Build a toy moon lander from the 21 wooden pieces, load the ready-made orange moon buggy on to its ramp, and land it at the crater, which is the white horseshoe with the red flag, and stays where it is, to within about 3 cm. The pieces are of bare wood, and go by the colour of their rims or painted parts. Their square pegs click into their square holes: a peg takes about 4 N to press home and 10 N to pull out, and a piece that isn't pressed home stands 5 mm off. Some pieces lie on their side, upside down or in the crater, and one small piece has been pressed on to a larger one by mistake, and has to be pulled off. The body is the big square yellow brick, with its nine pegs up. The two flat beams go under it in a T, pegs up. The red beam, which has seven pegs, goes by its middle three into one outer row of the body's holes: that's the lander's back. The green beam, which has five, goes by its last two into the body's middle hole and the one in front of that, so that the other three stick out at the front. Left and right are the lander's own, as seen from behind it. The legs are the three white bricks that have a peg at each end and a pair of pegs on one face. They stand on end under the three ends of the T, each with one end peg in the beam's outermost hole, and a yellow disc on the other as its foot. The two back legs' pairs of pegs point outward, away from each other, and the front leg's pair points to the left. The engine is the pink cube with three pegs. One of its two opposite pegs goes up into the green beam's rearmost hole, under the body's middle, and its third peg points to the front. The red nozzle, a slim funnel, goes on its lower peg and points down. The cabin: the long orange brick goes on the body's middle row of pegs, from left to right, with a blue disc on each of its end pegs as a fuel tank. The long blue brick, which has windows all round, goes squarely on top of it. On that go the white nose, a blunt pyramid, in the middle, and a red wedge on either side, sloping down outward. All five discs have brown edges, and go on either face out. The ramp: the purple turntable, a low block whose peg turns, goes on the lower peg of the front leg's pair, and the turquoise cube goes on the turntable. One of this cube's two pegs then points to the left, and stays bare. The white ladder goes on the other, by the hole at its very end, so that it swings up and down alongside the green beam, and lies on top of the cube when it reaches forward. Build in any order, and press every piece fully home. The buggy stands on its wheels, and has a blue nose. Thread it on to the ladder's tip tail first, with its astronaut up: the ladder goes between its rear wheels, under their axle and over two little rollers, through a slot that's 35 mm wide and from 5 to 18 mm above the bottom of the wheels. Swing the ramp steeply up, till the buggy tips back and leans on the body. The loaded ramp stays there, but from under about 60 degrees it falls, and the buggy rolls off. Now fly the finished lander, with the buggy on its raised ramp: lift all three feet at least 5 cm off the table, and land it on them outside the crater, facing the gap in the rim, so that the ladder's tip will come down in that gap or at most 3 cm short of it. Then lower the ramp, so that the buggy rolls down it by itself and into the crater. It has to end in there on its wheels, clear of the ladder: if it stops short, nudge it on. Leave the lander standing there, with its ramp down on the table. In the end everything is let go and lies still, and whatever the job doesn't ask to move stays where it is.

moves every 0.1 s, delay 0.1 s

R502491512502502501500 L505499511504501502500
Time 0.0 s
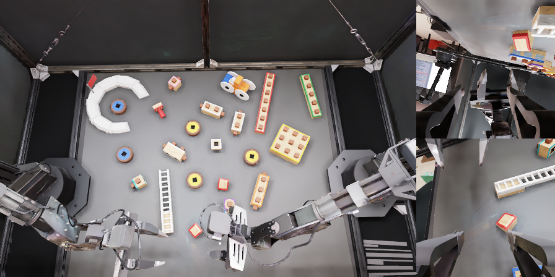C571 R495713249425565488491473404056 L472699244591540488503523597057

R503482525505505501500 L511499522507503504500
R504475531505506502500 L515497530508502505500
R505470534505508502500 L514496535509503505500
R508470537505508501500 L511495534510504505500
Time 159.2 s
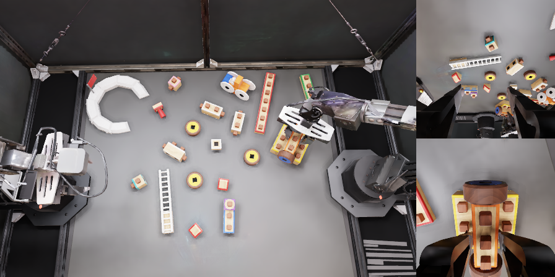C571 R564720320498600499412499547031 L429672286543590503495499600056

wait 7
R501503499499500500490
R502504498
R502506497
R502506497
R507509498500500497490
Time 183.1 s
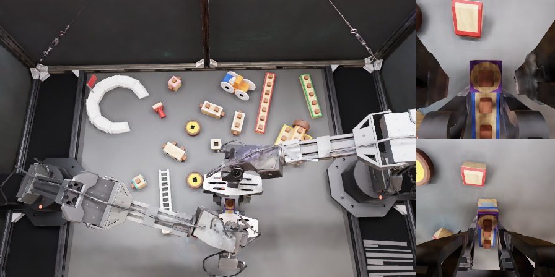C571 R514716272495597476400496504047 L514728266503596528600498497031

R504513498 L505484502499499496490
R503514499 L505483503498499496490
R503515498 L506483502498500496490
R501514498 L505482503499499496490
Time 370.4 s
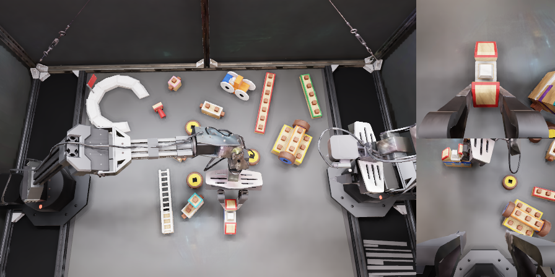C571 R570677292456590496505498400050 L514716273498586449400498501030

R497497498 L502483498500501496490
R498498498 L501487498500501497490
R498498498 L500489499501501498490
R498498498 L500489500
R497498498 L501491500
R498498498 L501493498500501497490
R498498498 L501495499
R498497498 L500497497
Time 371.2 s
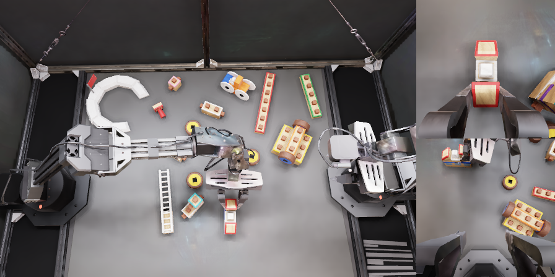C571 R570677292456590496505498400050 L514716273498586450400498501031

R498498498 L500498498
R498497498 L499498498
R498498498 L499496497
R498498498 L498494498
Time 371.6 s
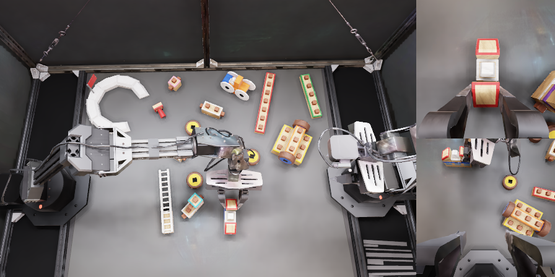C571 R570677292456590496505498400050 L514718273499587450400499500031

R498498498 L499494497
R498498498 L500493498
R498497498 L500492498
R498498498 L500492499
R498497498 L500492499
R498498498 L499492498
R498498498 L500492498
R498498498 L500493498
R498498498 L499493498
R498498498 L500492498
R498498498 L502478499500501497490
R498498498 L505464500500500495490
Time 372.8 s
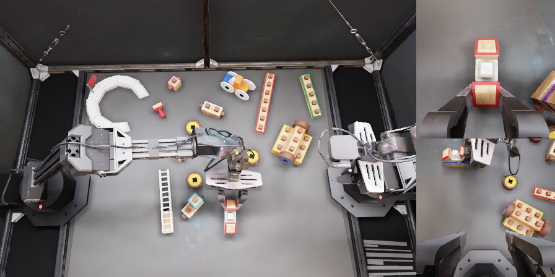C571 R570677292456590496505498400050 L514718273498586450400498501031

R498497498 L505461498501500495490
R498498499 L504464497501500496490
R498498499 L503474497501501497490
R498498498 L503479498501501497490
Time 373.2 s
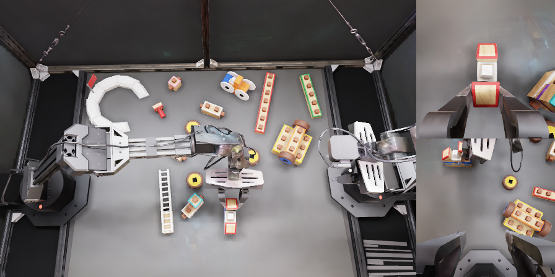C571 R570677292456590496505498400050 L514713273499587450400499501031

R498497499 L503481497500500496490
R498498499 L503484498500500497490
R498498499 L503483498500500496490
R498499498 L503484496500500497490
R498498499 L502484498500500497490
R498498499 L503483497500500497490
R498498498 L503483498500500496490
R498498498 L502483497500500497490
R498499499 L502483497500501497490
R498497498 L502483497500501497490
R498498499 L503484498500500496490
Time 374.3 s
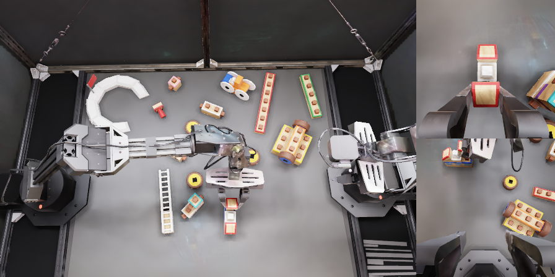C571 R570677292456590496505497400050 L514712273498587450400499501031

R498498499 L503484497500500496490
R498497499 L503484497500500496490
R498498499 L501484497501501497490
R498498499 L502483497500501497490
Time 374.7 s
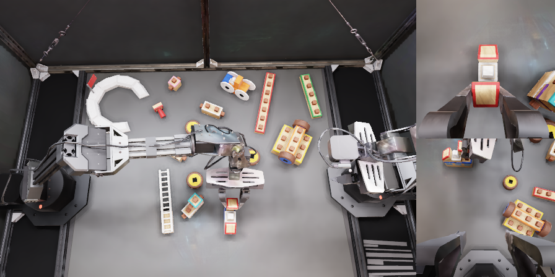C571 R569677292456589495505497400050 L514712273499587450400499501031

R498498499 L501485497
R498497498 L502485497500501497490
R499498499 L503484497500500497490
R499499499 L502483497500500497490
R499499499 L502484497500500497490
R498498499 L503484499501500496490
L503484497500501496490
R498498499 L502484497500500497490
R499499498 L502484497500500497490
R498498499 L501485497500501497490
L502484498500501497490
L502484497500500497490
L502484497500500497490
L503484499501500496490
R499498500 L502484498501500497490
L502484497500501497490
L502485497500501497490
L503485497500500497490
L501489497
L500494496500501498490
L499495496499501499490
L497497495
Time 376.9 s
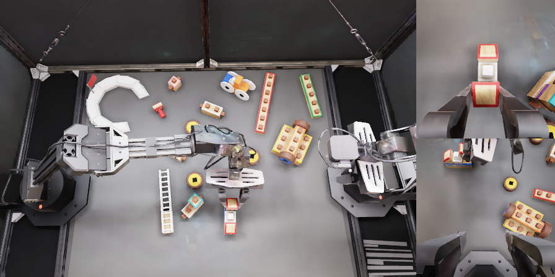C571 R569676292455589495505497400050 L514712273499587450400499500031

L497500496
L498499496500501500490
L499499497
L499500496
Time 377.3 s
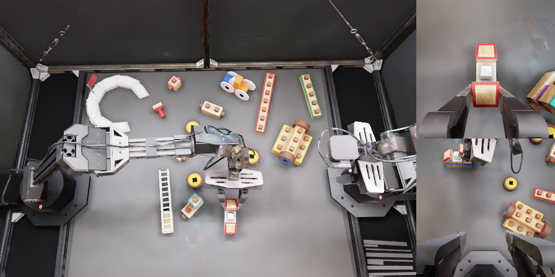C571 R569676292455589495505497400050 L514713273498586449400499501031

L499501497
L499499496
L499497496
L499497497
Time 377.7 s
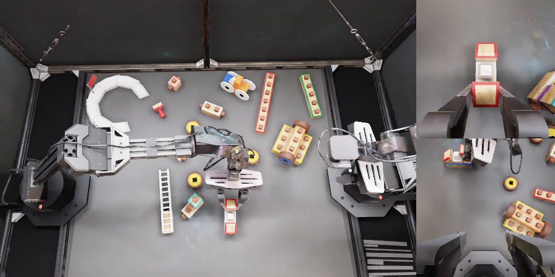C571 R569676292455589495505497400050 L514715273498586449400498500031

L498496496
L499494497
L499496496
L500495496
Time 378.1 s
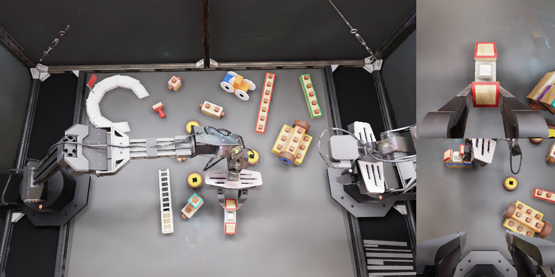C571 R569676292455589495506497400050 L513715273498586449400498500031

L500494497
L499495496
L499495496
L499495496
L499495496
L499495497
L500496497
L500495497
L500495497
L500495497
L500495497
L499495496
L500496497
L500496496
L502497498
L502495498
L502495498
L503493498
L503492497500501497490
